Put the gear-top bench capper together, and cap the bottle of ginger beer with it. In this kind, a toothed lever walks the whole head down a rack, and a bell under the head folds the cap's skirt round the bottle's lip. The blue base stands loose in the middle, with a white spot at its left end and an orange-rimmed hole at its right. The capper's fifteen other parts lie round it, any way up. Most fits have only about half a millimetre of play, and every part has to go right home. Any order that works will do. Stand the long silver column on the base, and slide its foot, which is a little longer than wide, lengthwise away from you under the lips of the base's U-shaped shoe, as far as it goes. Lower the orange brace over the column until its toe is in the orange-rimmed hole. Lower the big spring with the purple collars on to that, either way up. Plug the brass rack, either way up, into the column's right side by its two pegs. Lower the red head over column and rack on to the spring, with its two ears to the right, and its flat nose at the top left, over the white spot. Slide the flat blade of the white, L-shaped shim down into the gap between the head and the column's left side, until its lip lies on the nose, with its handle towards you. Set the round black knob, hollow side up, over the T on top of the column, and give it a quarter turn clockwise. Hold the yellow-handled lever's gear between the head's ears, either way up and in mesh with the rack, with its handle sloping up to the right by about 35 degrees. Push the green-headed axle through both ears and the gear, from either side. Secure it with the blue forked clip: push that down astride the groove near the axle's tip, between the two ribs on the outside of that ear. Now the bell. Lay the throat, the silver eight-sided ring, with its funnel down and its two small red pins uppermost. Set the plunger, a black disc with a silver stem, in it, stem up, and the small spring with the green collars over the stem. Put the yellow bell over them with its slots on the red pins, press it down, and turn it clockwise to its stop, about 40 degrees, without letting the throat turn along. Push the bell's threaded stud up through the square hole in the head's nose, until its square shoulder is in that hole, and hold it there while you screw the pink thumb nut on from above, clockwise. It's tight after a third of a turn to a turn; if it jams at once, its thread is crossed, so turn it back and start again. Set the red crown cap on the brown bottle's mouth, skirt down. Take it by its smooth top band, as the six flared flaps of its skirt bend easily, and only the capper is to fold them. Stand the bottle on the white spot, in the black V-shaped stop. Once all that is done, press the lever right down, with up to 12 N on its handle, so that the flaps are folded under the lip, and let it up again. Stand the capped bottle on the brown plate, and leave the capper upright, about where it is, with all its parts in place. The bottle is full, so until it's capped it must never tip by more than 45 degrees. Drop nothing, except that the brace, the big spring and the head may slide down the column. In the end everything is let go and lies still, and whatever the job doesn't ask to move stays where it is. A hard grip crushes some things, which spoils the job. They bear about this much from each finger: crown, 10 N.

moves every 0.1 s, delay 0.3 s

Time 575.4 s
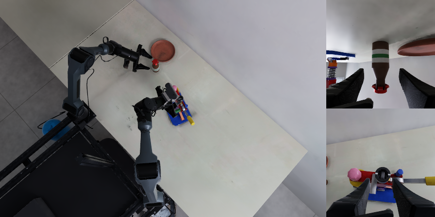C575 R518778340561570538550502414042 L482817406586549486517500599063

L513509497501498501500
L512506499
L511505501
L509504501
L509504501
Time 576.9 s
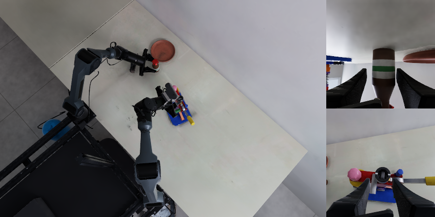C575 R518778340561570538550502414042 L490823403586549488513502599055

hold
hold
L500499500500500500460
L500499500500500500460
L500499500500500500461
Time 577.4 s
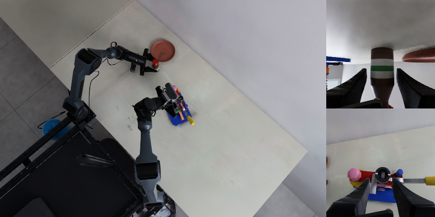C575 R518778340561570538550502414042 L491823404586550488513500599055

L500499500500500500461
L500499500500500500461
hold
L500495500
L500490500
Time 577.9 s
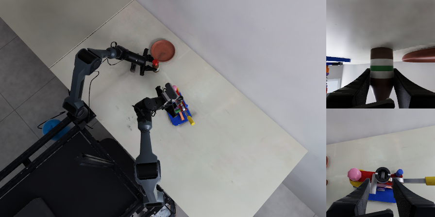C575 R518778340561570538550502414042 L491823404586550488513500599040

L500478500
L500465499
L501470499
L501481499
L501491498
L500495497
L501495497
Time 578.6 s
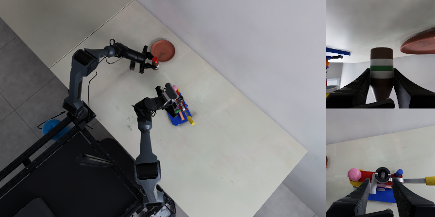C575 R518778340561570538550502414042 L491816404586550489512500599040

L501495498
L500496498
L500496498
L500497498
L500498499
hold
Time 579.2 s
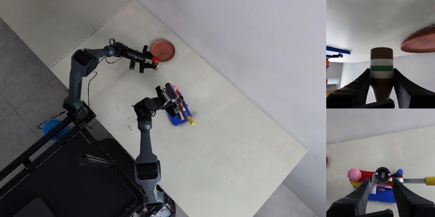C575 R518778340561570538550502414042 L491815404586551489513500599040

hold
hold
hold
L502501485500504500490
L504501470500508501490
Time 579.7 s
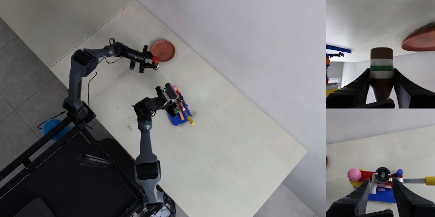C575 R518778340561570538550502414042 L491814404586550488514500599040

L505502457500511501490
L506504451500512501490
L505505451500512501490
L505504453501512501490
L505503454501511501490
L504503454500511501490
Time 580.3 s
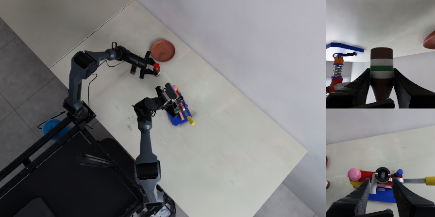C575 R518778340561570538550502414042 L493814391584551479524501597040

L504504454500511501490
L504504454500511501490
L504504454500511500490
L504503454500511500490
L504503454500511500490
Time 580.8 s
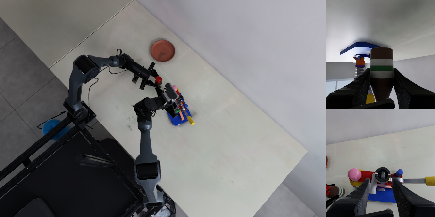C575 R518778340561570538550502414042 L496815373578552466540500592040

L504503457500510501490
L504502463499509501490
L503502470499507501490
L501502481499504500490
L504505492
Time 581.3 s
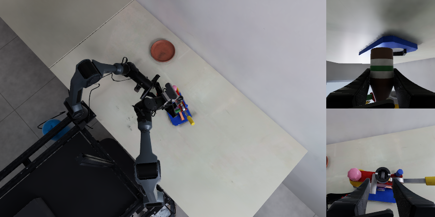C575 R518778340561570538550502414042 L498815354571553454554500584040

L507507500
L509509503
L508507503
L508507502
L508507502
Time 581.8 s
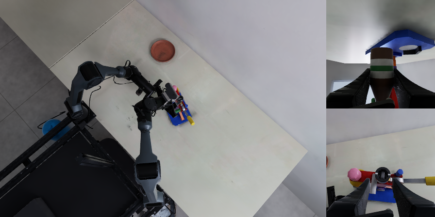C575 R518778340561570538550502414042 L500816349569552450559500581040

L509507503
L509507503
L508507503
L505507502
L503506501
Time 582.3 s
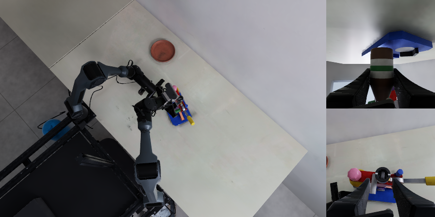C575 R518778340561570538550502414042 L503818350569552450559499581040

L502505500
L501504500
L501504500
L501504500
L501504499
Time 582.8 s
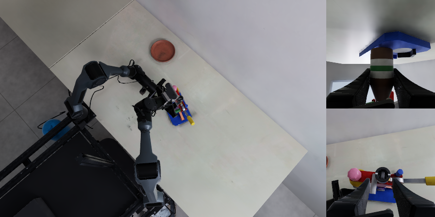C575 R518778340561570538550502414042 L504818351569552450559500581040

L501502500
hold
hold
hold
hold
L505500503
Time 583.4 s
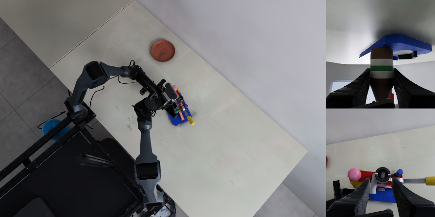C575 R518778340561570538550502414042 L504819350569552449559501581040

L511500505
L515500507
L515500506
L514501506
L513502506
L508502504
L507501503
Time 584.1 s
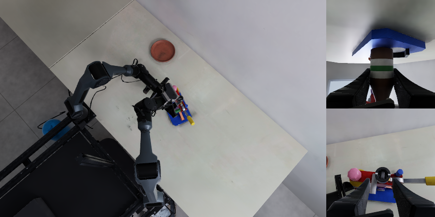C575 R518778340561570538550502414042 L510819353570551450558501582040

L506501502
L507501502
L505501502
L504501501
L503501501
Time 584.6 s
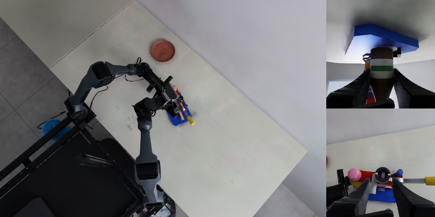C575 R518778340561570538550502414042 L514819355570551450558501582040

L503501501
L503501501
L502501500
L502502500
L502502500501500500514
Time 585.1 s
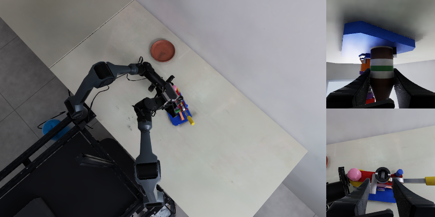C575 R518778340561570538550502414042 L516819356569552450558501582040

L502501500502500500511
L502501500502500500509
L500503501
L499503502
L499503502
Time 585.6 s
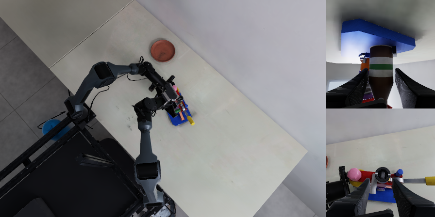C575 R518778340561570538550502414042 L517819356569552449558501581050

L499503502
L499502501
L499502500
L499502500
hold
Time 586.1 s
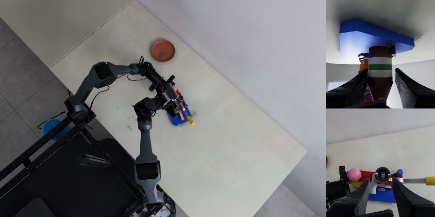C575 R518778340561570538550502414042 L517819356569552450558500581050

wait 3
R502494494503504506500
R505488489506509511500
R508487485508512516500
R509489483509513517500
R508493483509514518500
R507496483509514518500
R507499483508514518500
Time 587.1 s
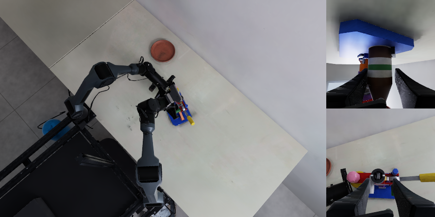C575 R520775337556574537542513410042 L517819356569552451558500582050

R506501482508513518500
R506502483508513518500
R506503484508513518500
R506502485509513518500
R505502485509513518500
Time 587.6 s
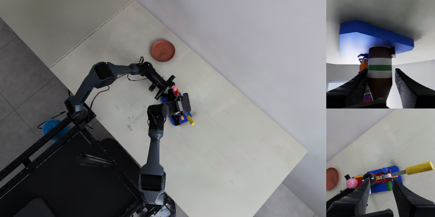C575 R524771330545581537518532407042 L517820356569553451558500581050

R505503486510513518500
R505503486510512518500
R506503487510512518500
R506503487510513518500
R505504487509513519500
